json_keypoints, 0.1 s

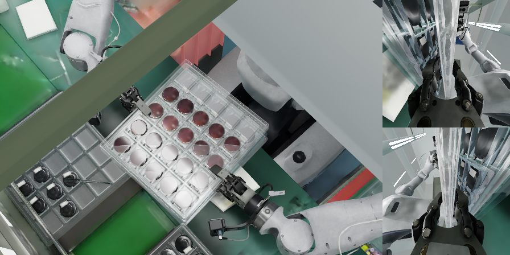R 319 -120 113, -8 99 -14, 2 -14 -99, 24. L 297 114 108, 6 -99 -14, 0 -14 99, 25. Camera 515 257 1150, -23 -25 -94, -73 68 0
{"right": {"points": [328.8, -238.8, 129.6, 318.9, -117.3, 134.3, 319.7, -123.4, 91.0]}, "left": {"points": [289.4, 232.1, 124.9, 297.1, 110.3, 130.0, 297.0, 116.7, 85.7]}}

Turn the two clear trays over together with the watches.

{"right": {"points": [328.9, -240.3, 124.0, 319.2, -120.5, 116.5, 319.5, -123.4, 96.7]}, "left": {"points": [292.2, 230.3, 124.1, 300.7, 110.4, 117.5, 300.6, 113.1, 97.7]}}
